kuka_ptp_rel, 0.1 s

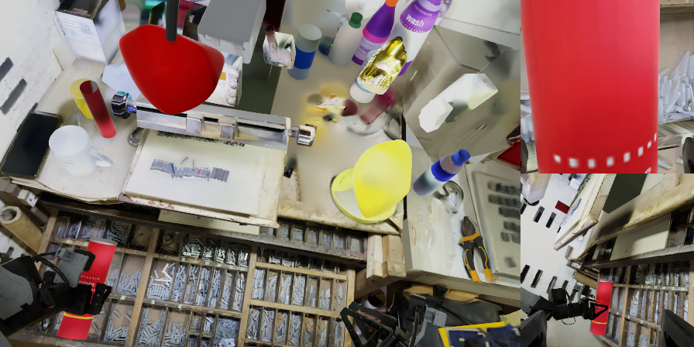R joints -21 83 21 16 -75 11, 282 -166 115, 52 83 -19, 38 -43 -82, 73. L joints 50 141 33 32 25 42, 221 383 -178, 46 -10 -88, 5 -99 14, 98. Camera 143 50 732, 50 2 -87, 26 -96 13

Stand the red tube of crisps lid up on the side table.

R: GRIP(73.6)
L: PTP_REL {A1 -0.02, A2 0.35, A3 0.28, A4 -0.02, A5 0.04, A6 0.04}
L: GRIP(97.6)
